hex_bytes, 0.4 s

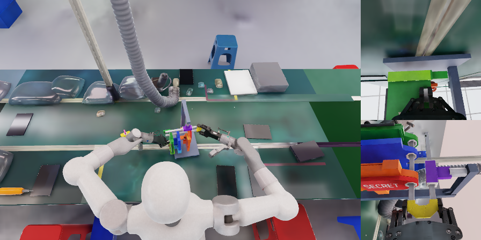R 128 977 580, -90 0 44, 0 -100 -1, 54. L -67 1151 577, 74 66 17, -21 -1 98, 7. Camera 1244, 1 84 55, 100 -2 0

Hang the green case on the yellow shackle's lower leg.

800800800800800800D1A7EB803815800800800FFF
